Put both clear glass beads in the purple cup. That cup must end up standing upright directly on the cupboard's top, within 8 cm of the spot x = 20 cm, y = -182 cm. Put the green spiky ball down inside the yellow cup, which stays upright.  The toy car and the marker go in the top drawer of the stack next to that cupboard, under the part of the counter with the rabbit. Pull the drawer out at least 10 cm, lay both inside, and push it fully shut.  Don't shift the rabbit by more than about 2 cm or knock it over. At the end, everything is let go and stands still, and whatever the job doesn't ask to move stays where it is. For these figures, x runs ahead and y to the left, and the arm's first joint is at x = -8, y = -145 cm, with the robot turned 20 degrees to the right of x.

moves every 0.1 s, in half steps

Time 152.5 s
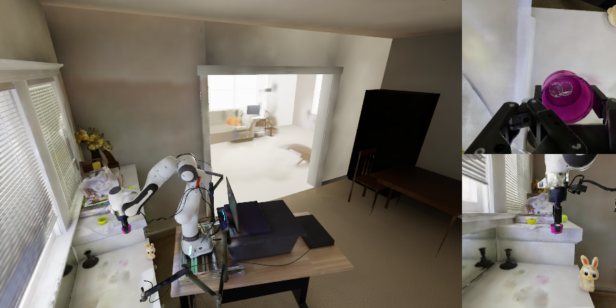C522 R325753537493598518551519416058e436637540

R491412596497502502490
R486432590496502500490
R487452565
R485462569494502499490
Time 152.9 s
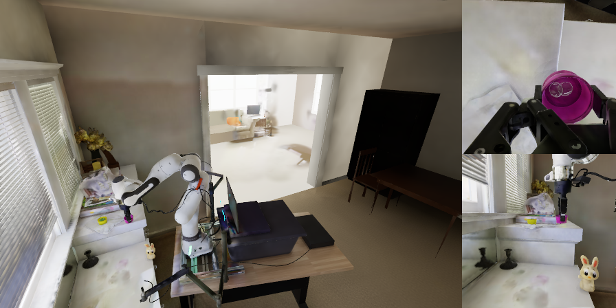C522 R325743551493598516551518416058e442637541

R482466576494502499490
R481466588493504497490
R481472574494504499490
R479478578493502497490
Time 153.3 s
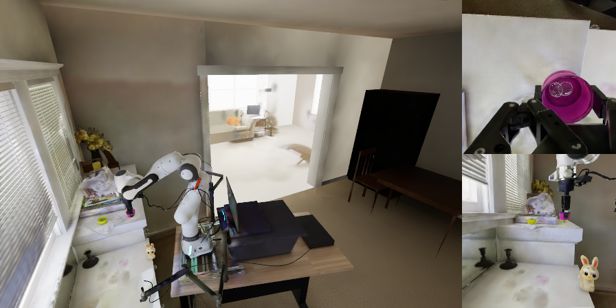C522 R324739563495599514550515415058e441637543

R477486582493502497490
R475488594492502495490
R476490577493502497490
R477496582492502495490
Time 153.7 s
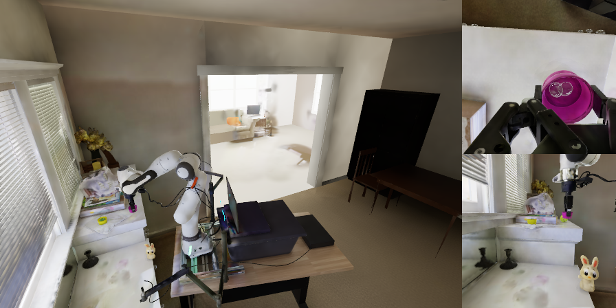C522 R323738574496599511550511414058e437636545

R476502585491502497490
R476504589490502495490
R477504579491502497490
R478516562490502495490
